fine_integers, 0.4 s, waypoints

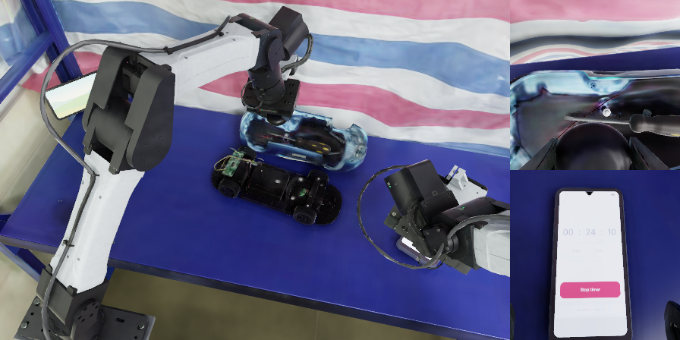R 270 -239 76, 56 -31 -77, -46 -89 2, 98. L 470 76 91, 30 -15 -94, -10 -99 12, 45. Camera -121 9 698, 58 11 -81, 20 -98 1
26969,-23876,7573,27237,-6587,9694,9764,47023,7623,9083,29631,-1235,4702,4549

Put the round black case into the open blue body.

26968,-23869,7561,27210,-6574,9675,9784,46196,7643,4256,29969,-1382,3934,0
